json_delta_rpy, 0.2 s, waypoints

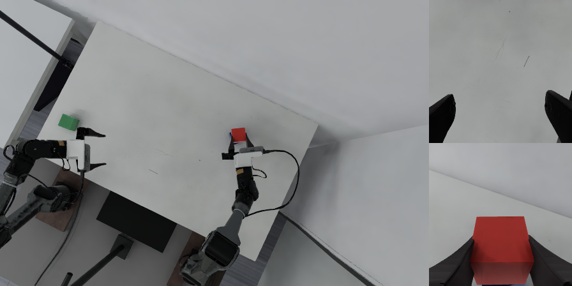R 501 -227 97, 78 50 -37, 54 -84 0, 44. L 243 179 207, 32 -58 -75, -88 -48 0, 88. Camera 368 -199 1325, 6 4 -100, 44 -90 -1

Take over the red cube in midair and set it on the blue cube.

{"right": {"position": {"x": -1.8, "y": 1.9, "z": -6.1}, "rotation": {"roll": 1.1, "pitch": -0.1, "yaw": 0.0}, "grip": 0.37}, "left": {"position": {"x": 0.3, "y": 0.1, "z": -0.3}, "rotation": {"roll": 0.0, "pitch": 0.0, "yaw": 0.1}}}
